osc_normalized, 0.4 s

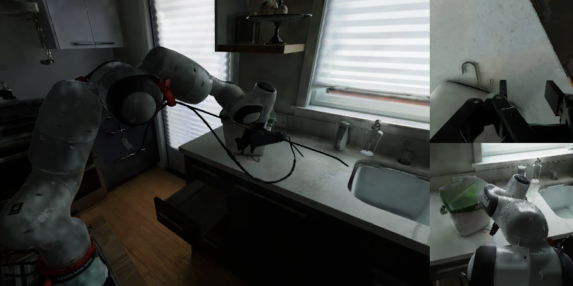R 714 -50 88, 18 32 -93, -91 42 -3, 48. Camera 27 -575 548, 61 66 -44, 73 -68 -1

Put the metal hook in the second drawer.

[0.244, -0.022, -0.092, 0.122, -0.025, -0.015, -0.09]
